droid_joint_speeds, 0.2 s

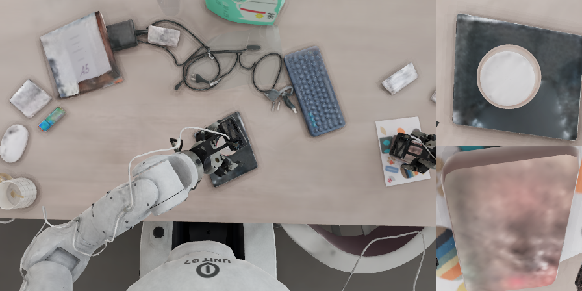R joints -59 -12 41 -61 -87 -57 -3, 314 -621 19, 11 7 -99, 93 -37 7, 97. L joints 68 -70 -44 -121 62 -4 -68, 331 -52 171, 35 -61 -71, -87 -50 0, 101. Camera 301 1 951, 3 -3 -100, 0 -100 3

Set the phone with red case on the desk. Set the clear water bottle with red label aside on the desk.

[0.29, -0.01, -0.36, 0.06, 0.05, 0.00, 0.00, 0.53, 0.00, 0.00, 0.00, 0.00, 0.00, 0.00, 0.00, 0.50]
